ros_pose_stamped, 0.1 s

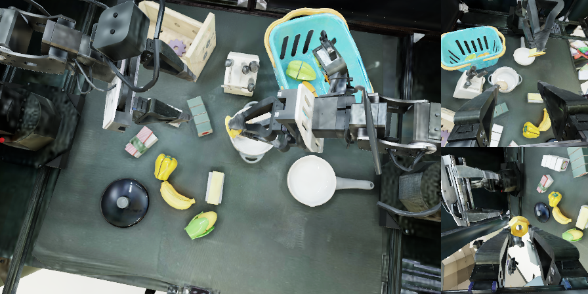R 6 -19 298, 1 87 -49, -2 -49 -87, 24. L 38 68 297, 5 -84 -54, -99 -12 10, 58. Camera -107 -10 699, 19 4 -98, 17 -98 0
right_pose: {position: {x: 0.0062, y: -0.0186, z: 0.2981}, orientation: {x: -0.862, y: 0.009, z: 0.001, w: 0.506}}
right_gripper: {position: 0.0241}
left_pose: {position: {x: 0.0377, y: 0.0679, z: 0.2971}, orientation: {x: 0.674, y: -0.563, z: 0.329, w: 0.348}}
left_gripper: {position: 0.0579}

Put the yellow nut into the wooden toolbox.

right_pose: {position: {x: 0.0019, y: -0.0142, z: 0.3108}, orientation: {x: -0.855, y: 0.000, z: 0.004, w: 0.519}}
right_gripper: {position: 0.0000}
left_pose: {position: {x: 0.0197, y: 0.0563, z: 0.3105}, orientation: {x: 0.641, y: -0.580, z: 0.350, w: 0.361}}
left_gripper: {position: 0.0581}
